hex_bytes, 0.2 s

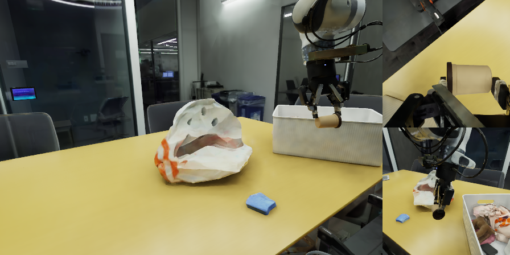R 406 144 634, 7 95 -31, -99 10 10, 57. Camera 343, -1 26 97, 100 3 0

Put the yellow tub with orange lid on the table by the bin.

7DF8C9A508367EB74ECF2
